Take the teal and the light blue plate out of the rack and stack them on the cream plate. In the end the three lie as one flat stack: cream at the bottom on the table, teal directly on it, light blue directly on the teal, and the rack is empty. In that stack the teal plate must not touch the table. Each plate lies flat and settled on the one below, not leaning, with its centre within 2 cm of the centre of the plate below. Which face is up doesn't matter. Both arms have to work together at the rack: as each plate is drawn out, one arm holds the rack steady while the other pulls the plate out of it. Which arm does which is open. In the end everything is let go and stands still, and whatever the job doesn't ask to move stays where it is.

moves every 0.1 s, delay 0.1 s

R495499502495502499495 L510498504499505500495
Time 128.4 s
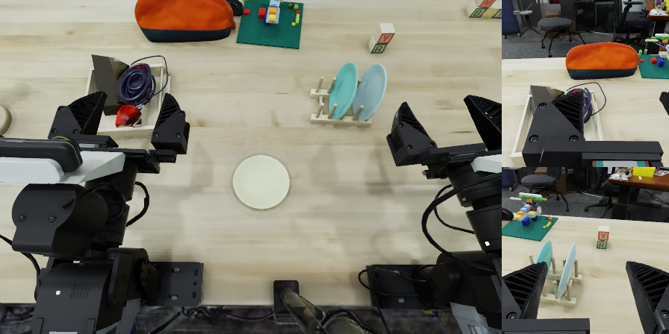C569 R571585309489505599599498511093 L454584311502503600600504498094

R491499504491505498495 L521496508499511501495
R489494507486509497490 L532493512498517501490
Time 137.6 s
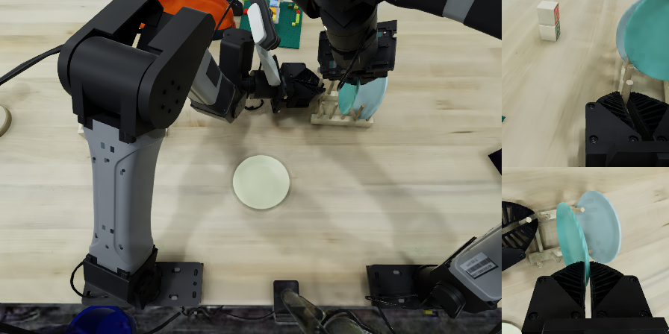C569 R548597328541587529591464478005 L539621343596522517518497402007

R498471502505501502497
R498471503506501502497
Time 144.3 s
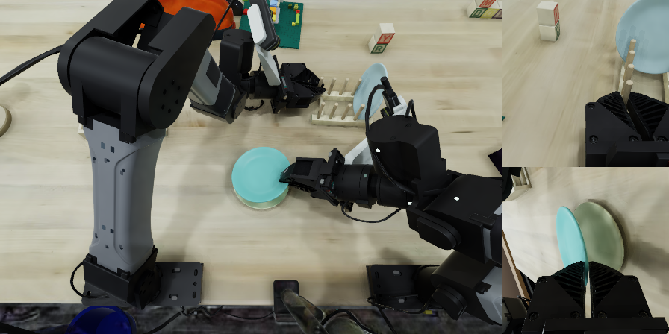C569 R514618288427561529558579481004 L539621343596522517518497402007

R499508501
R498507502
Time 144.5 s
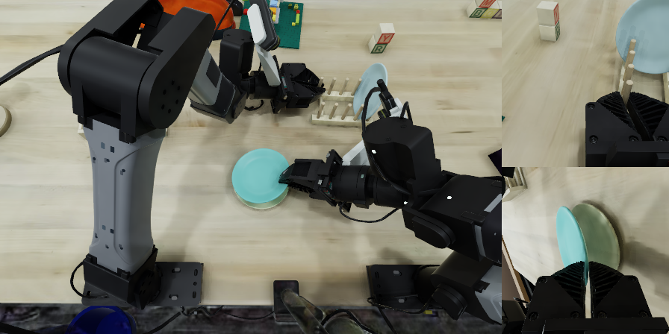C569 R514620288427562529559579481004 L539621343596522517518497402007

R497508502
R497510501
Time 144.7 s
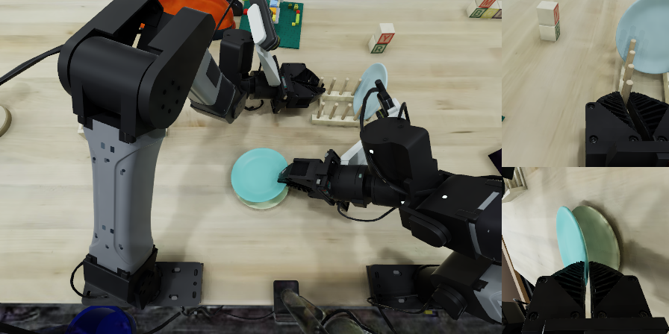C569 R514620289427561529558579481004 L539621343596522517518497402007

R498507500
R500505499
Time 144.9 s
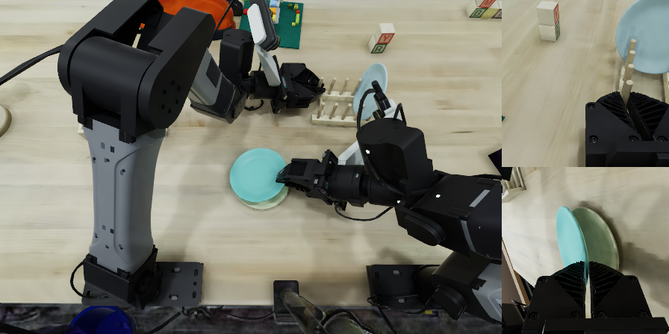C569 R513622289426561529559579481004 L539621343596522517518497402007

hold
hold
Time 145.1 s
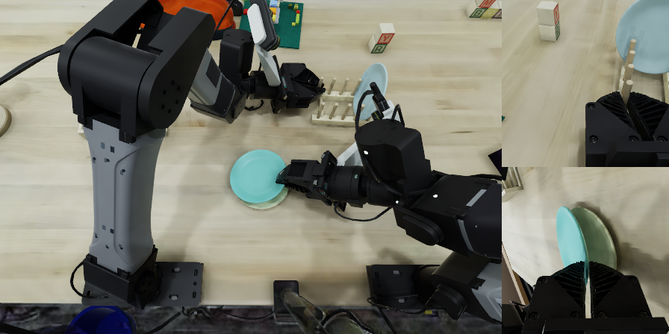C569 R513622289427562528559579481004 L539621343596522517518498402007

hold
R500501500500500500514
R500501500500500500513
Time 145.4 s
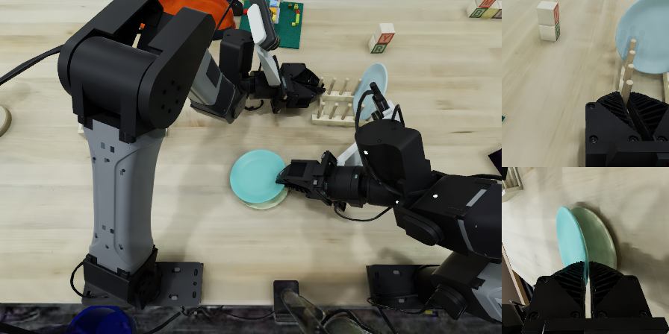C569 R513622289427562528559579481006 L539621343596522517518498402007

R500501500500500500509
hold
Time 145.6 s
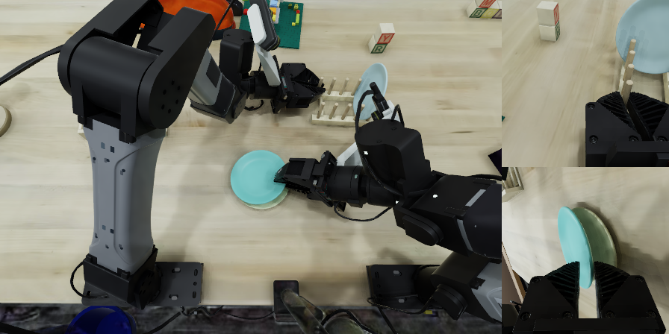C569 R513622289427562528559579481016 L539621343596522517518498402007

hold
hold
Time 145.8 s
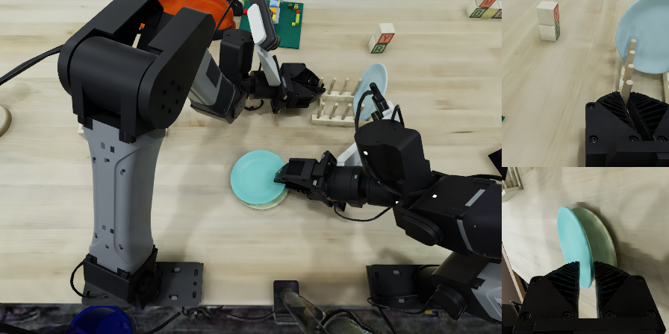C569 R513622289427562528559579481016 L539621343596522517518498402007

R510498496
R519495492
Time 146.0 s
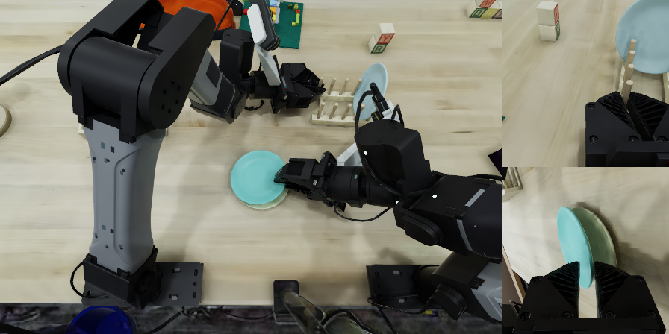C569 R513622289427562528559579481016 L539621343596522517518498402007

R524484491
R522473494503500502500
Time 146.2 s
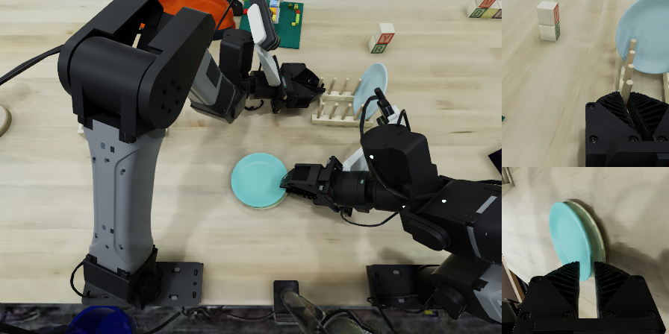C569 R517623286428564527560577479016 L539621343596522517518498402007

R519462505504499497510
R518455516505499491510
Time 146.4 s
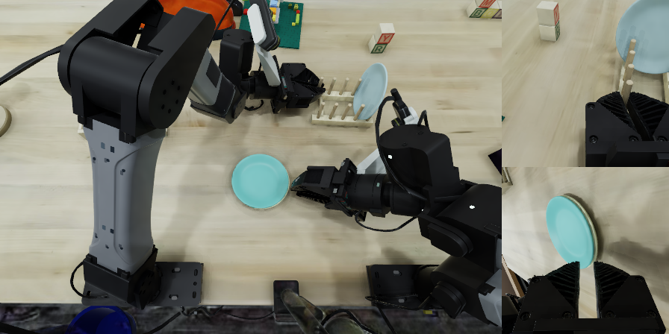C569 R522621283430566526562575476018 L539621343596522517518498402007

R513451533508499486507
R513454543512499483500
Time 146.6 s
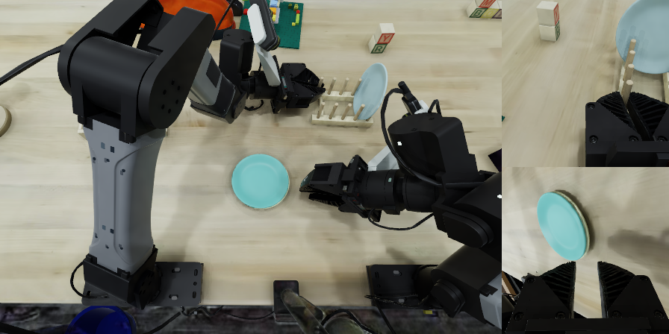C569 R525617284435572523567569473026 L539621343596522517518498402007

R518467544510500479500
R524476542509501476500
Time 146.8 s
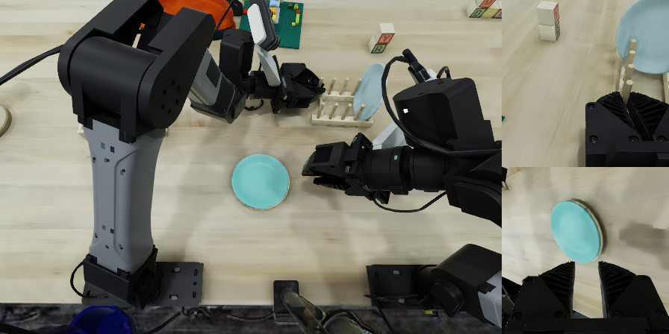C569 R526611289441577523574563476027 L539621343596522517518498402007

R526477543509501474505
R527477543509502474505
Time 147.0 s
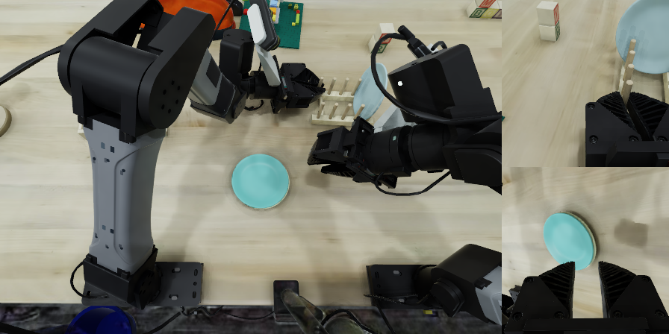C569 R529609292449583523580556477027 L539621343596522517518498402007

R529478543509502473500
R530479541508502473500
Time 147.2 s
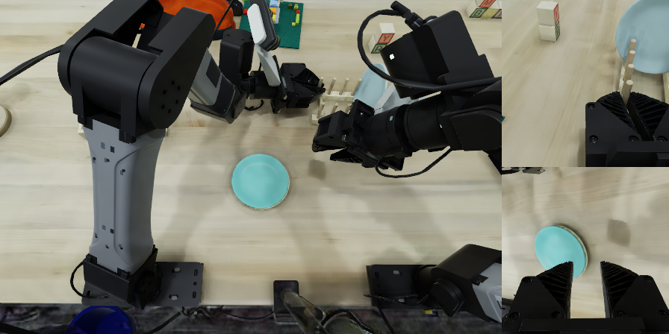C569 R532606298463590524588542478031 L539621343596522517518498402007

R531479541508502472500
R532479540507503472500
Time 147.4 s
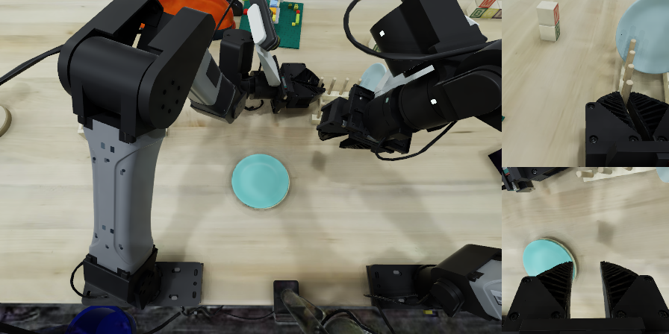C569 R536604303476594525593530479031 L539621343596522517518498402007

R532480538507503472506
R532480537507502472506
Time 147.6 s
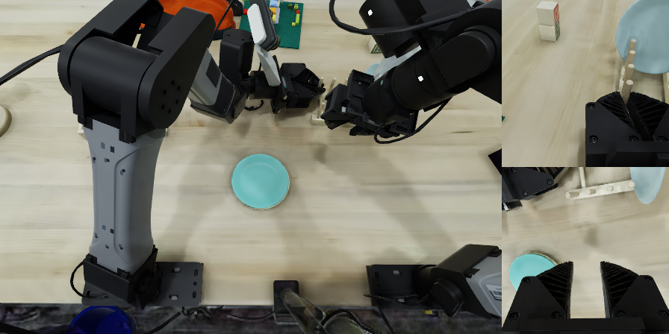C569 R540603308490596526596516478033 L539621343596522517518498402007

R531480536507501472500
R531480536507501471500
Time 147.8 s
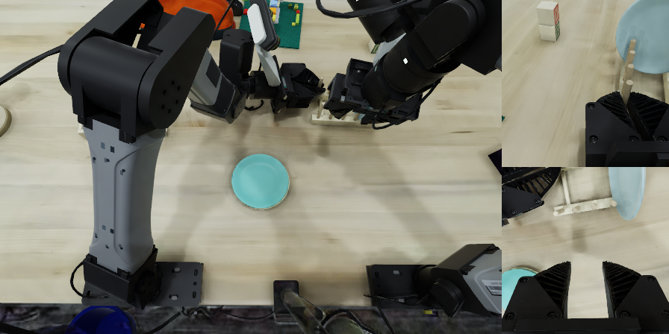C569 R545601313503596527597503478037 L539621343596522517518498402007

R530480534507501472500
R529480533506502472500
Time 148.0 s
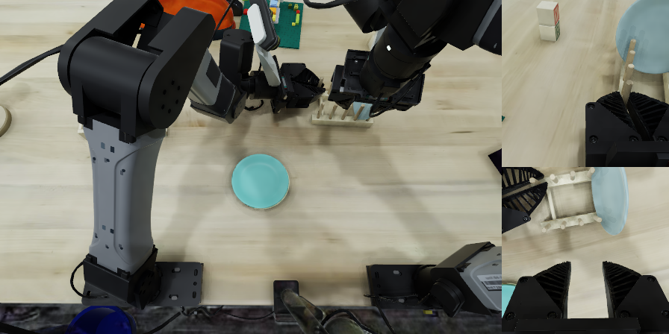C569 R547600316513595527597493478037 L539621343596522517518498402007

R527486529506502477500
R523493527506501483500
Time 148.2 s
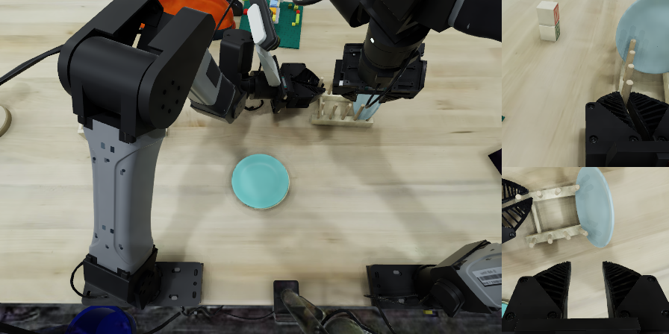C569 R552599321529592528595477478037 L539621343596522517518498402007

R520499520505500489500
R517501518505501493500
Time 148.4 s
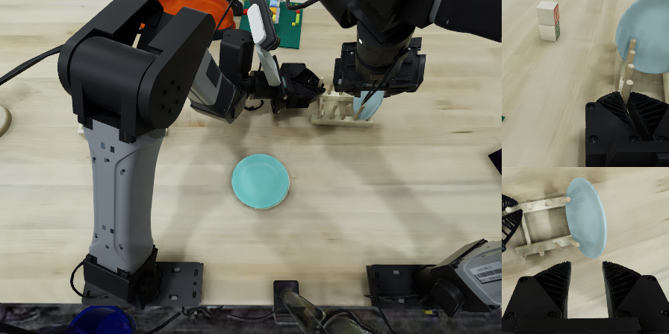C569 R554600324535589530593471478037 L539621343596522517518498402007

R516504512503501495500
R517506506500502495500
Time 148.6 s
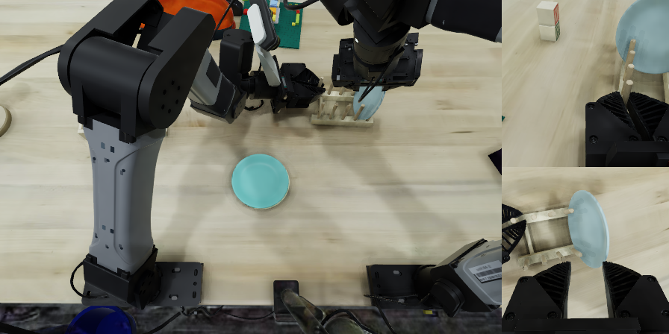C569 R554600327535587533593471478037 L539621343596522517518498402007

R516507504499502495500
R514506505500502496500
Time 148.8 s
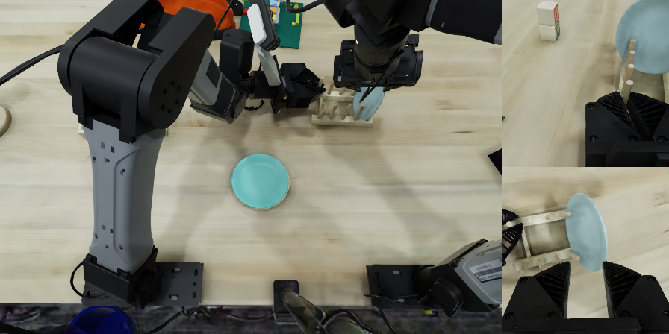C569 R555601327536587533593470478037 L539621343596522517518498402007

R515507505500502496500
R515507505500502496500
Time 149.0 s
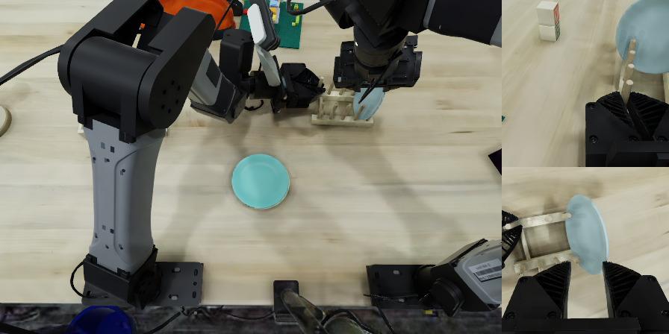C569 R555602328536587533593470478037 L539621343596522517518498402007

R515508505500502496500
R516507503499502496500
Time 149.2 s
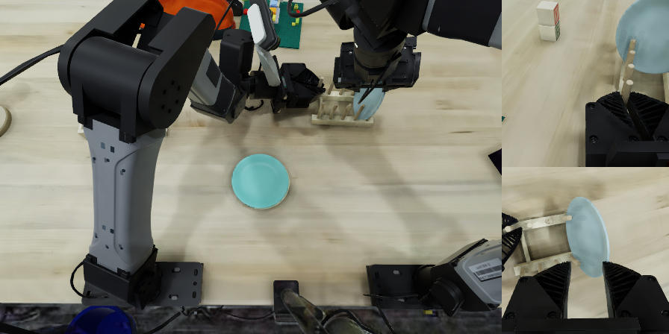C569 R555603329536587534593470478037 L539621343596522517518498402007

R516505502499502496500
R516503501499503496500
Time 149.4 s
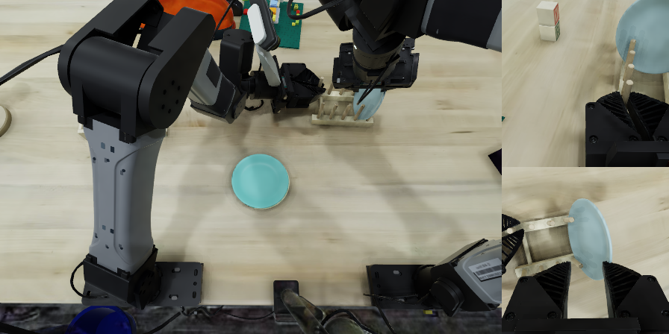C569 R555604329535587534593471478037 L539621343596522517518498402007

R517503500499503495500
R517502500499503495500
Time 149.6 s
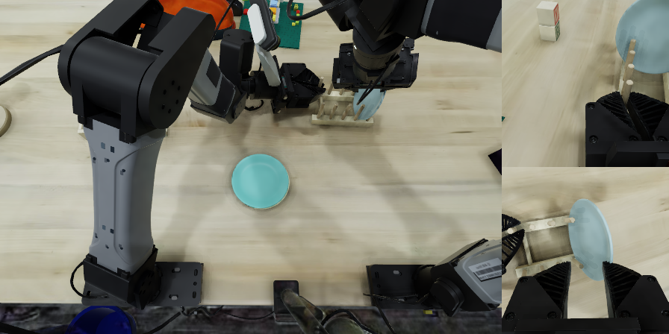C569 R555604329535587534593471479037 L539621343596522517518498402007

R517502500499503495500
R516502500499503496500
R514502500499503496500 L498500500
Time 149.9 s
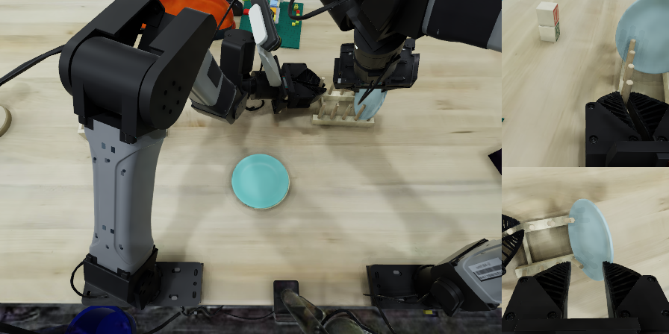C569 R556604329535587534593471479037 L539621343596522517518498402007

R513501500499503496500 L497500500
R513501500499503496500 L498500500
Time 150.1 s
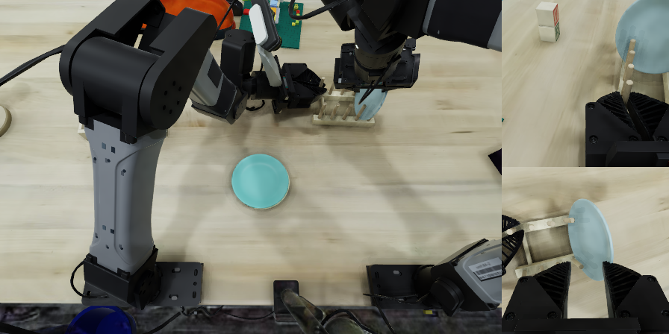C569 R556604329535587534593471479037 L539621342596522517518498402007

R513501500499502496500
R513501500499502496500
R504499499499503496500
R496496498499503496500
R494486497500502496500
R494476494502502497500
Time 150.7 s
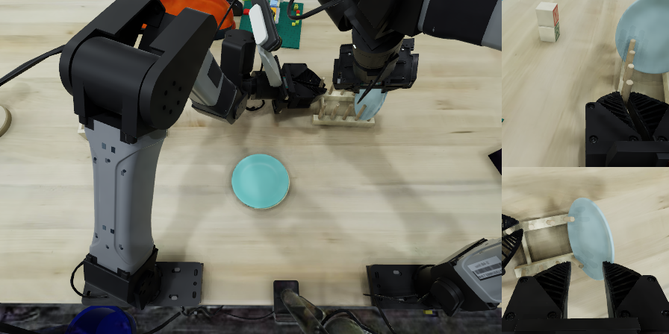C569 R556605328537587531592468479037 L539621342596522517517498402007

R503470497504501499500
R510468502506501500500
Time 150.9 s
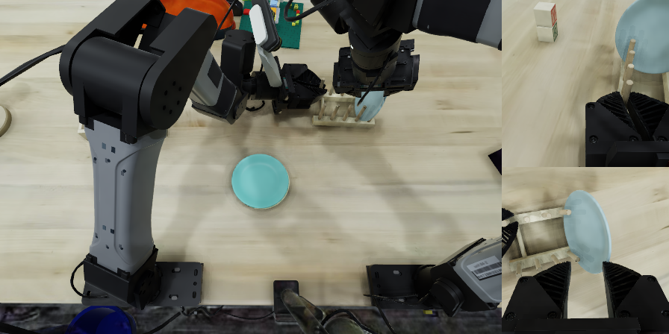C569 R556604326540587528592465480037 L540621342596522516517498401007

R508471503507500501500
R504473505507500502500
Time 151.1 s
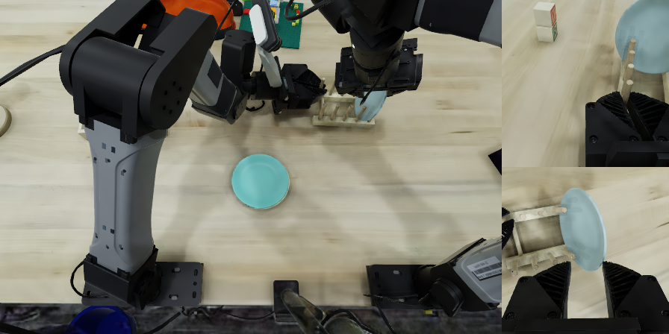C569 R558602325541587527591464480037 L540621342596522516517498401007

R499477505507499502500
R498481504506499502500
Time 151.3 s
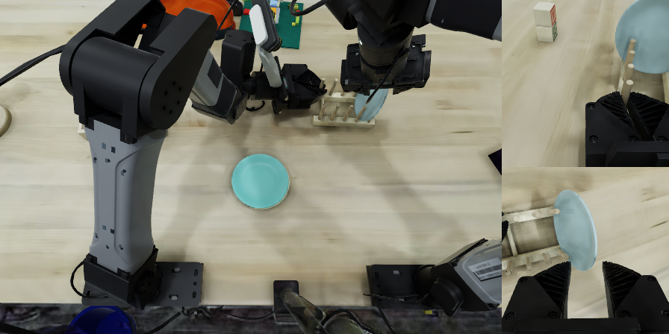C569 R559601325541587528591464479037 L540621342596522516517498401007

R498481504506500502500
R497481504506500503500
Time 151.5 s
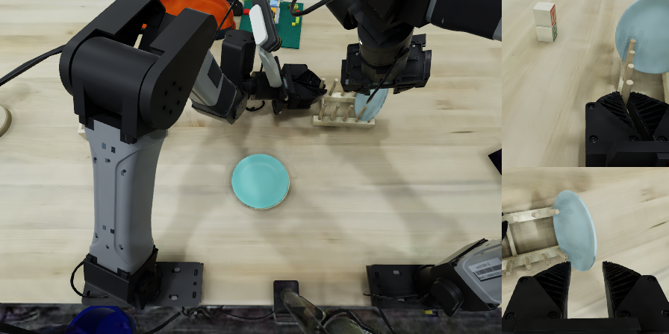C569 R559600325541586529591463480037 L540621342596522516517498401007

R497483504505500503500
R497488503504500502500
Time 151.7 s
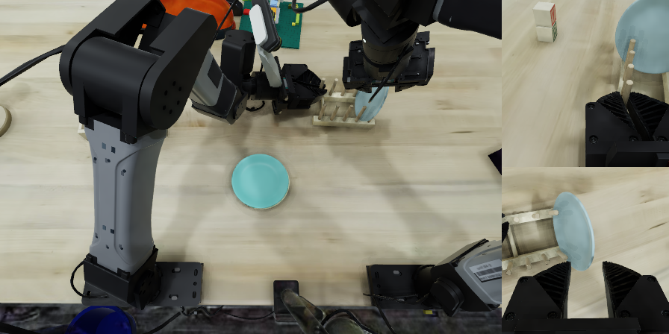C569 R559598326540586531591465479037 L540621342596522516517498401007

R498494502
hold
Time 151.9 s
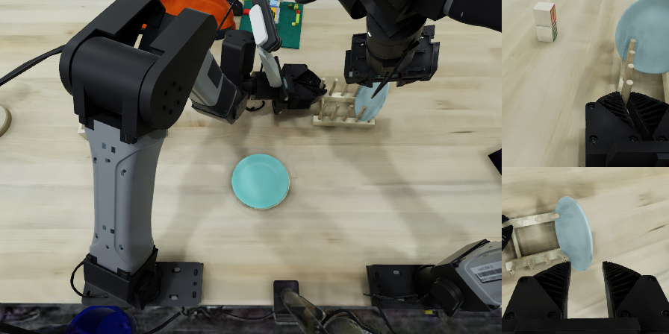C569 R558596326539586533592466478037 L540621342596522516517498401007

hold
hold
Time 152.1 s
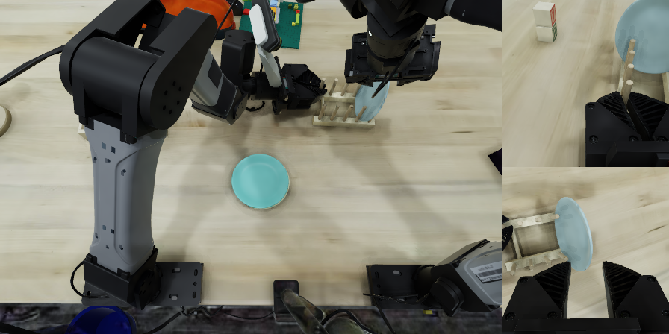C569 R558596326539586533592467478037 L540621342596522516517498401007

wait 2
R502507502
R503512503
R503515504
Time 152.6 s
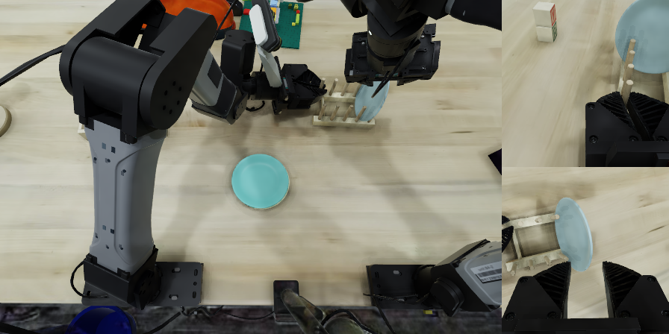C569 R558596327539586534592467477037 L540621342596522516517498401007

R505517500
R507519497496500498500
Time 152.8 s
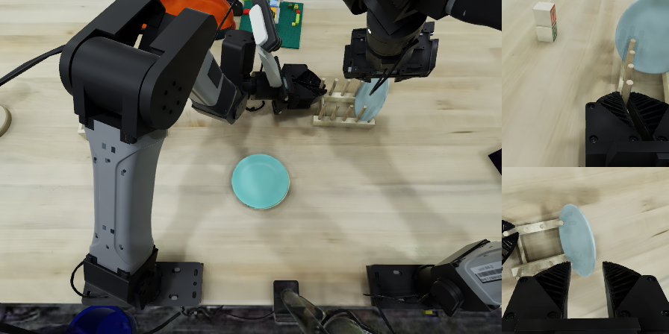C569 R558596328538585536592469476037 L540621342596522516517498401007

R507521497496500498500
R507522498496500498500
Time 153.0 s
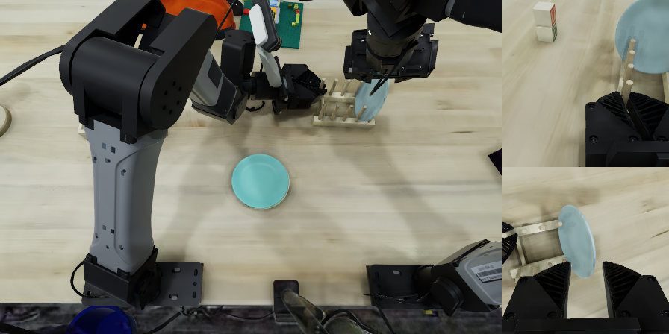C569 R558597329538585536592469476037 L540621342596522516517498401007

R507523497495499498500
R506523498495499498500
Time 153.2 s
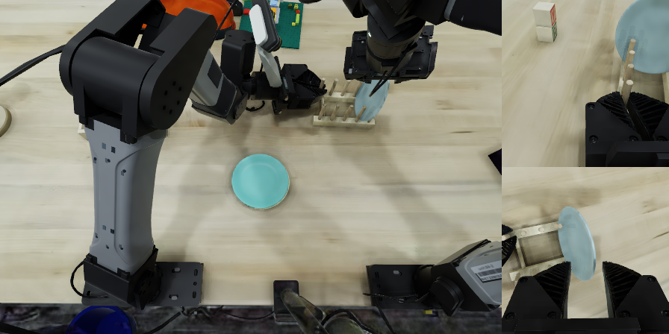C569 R559598329538585536592469476037 L540621342596522516517498401007

R506522497495499498500
R504520495495499498500
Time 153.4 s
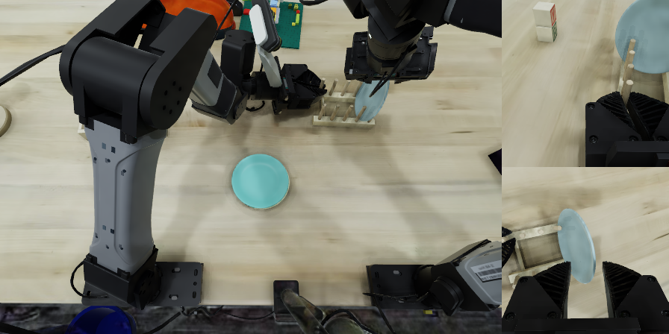C569 R559599330538585536592469475037 L540621342596522516517498401007

R504520494494499498500
R503518495495499498500
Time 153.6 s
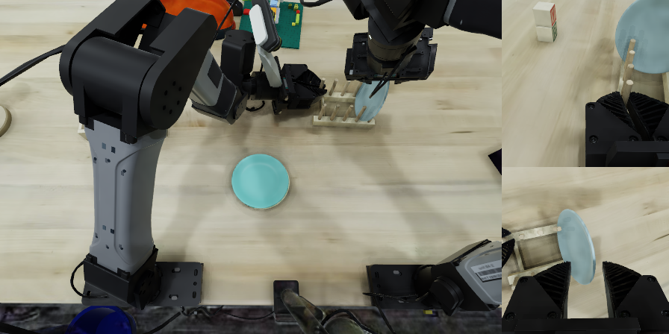C569 R560599330538585536592469476037 L540621342596522516517498401007

R503518495495499498500
R503518495495499498500
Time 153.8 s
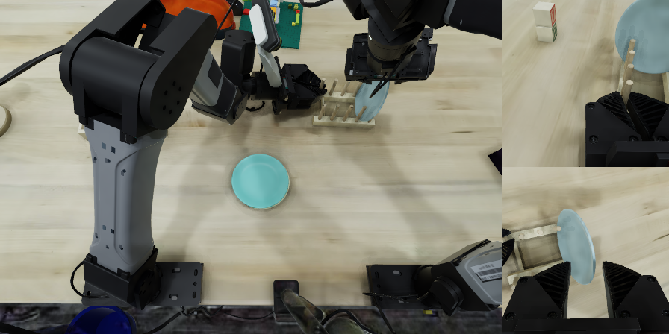C569 R560599330538585536592469476037 L540621342596522516517498401007

R503515495495500498500
R501511498497500499500
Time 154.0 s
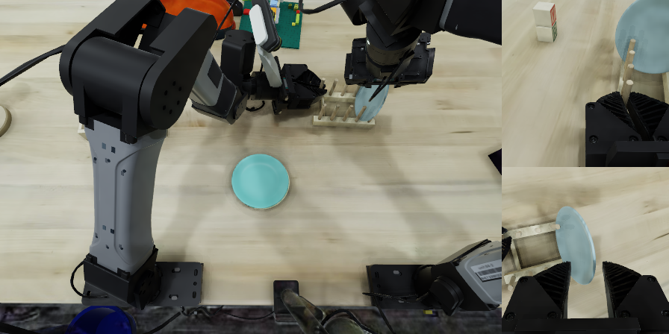C569 R560601329539585535592468477037 L540621342596522516517498401007

R500506499
R500502499
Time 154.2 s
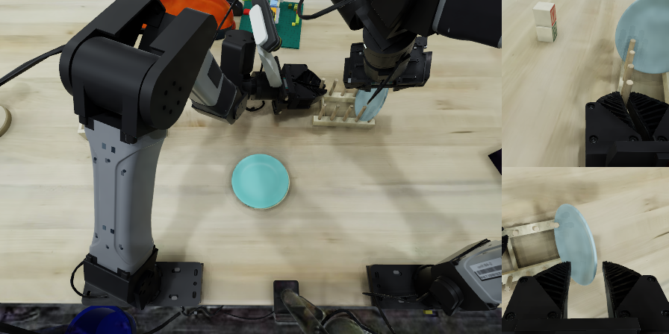C569 R561603329540586533591466477037 L540621342596522516517498401007

hold
hold
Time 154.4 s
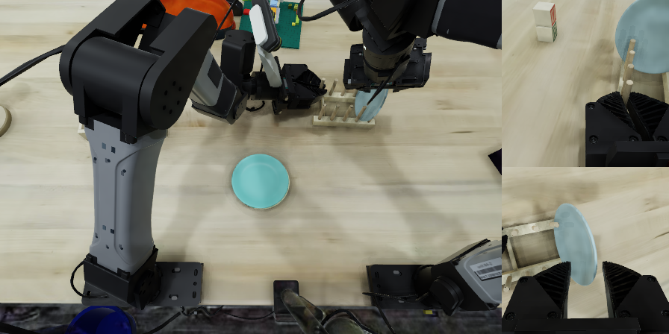C569 R561603329540586533591466477037 L540621342596522516517498401007

hold
R499500500500500500464
R499500500500500500464
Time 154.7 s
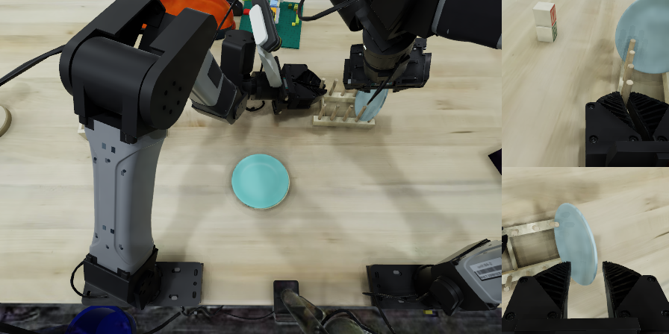C569 R561604329540586533591466477025 L540621342596522516517498401007

R500500500500500500487
hold
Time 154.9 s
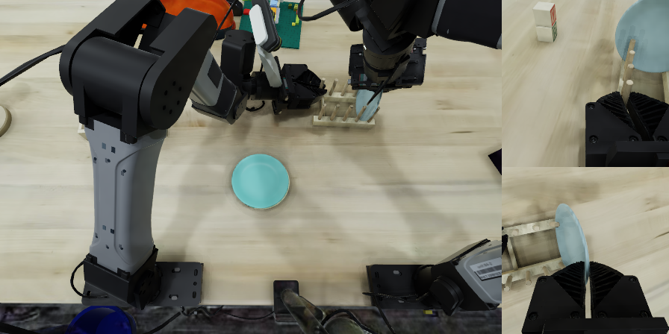C569 R561604328539586533592467477004 L540621342596522516517498401007

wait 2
R500487498
R501474497
R500459498
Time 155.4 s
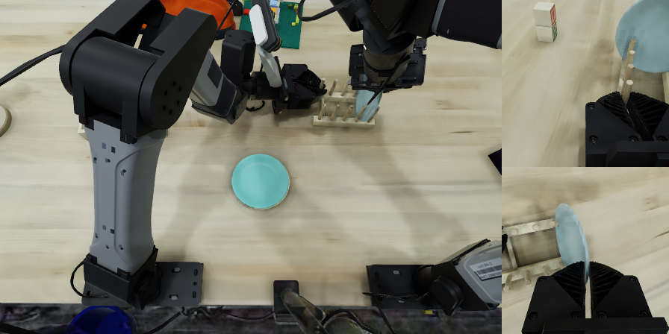C569 R561604328540586533591466478004 L540621342596522516517498401007

R498449501504500502497
R498447504506500502497
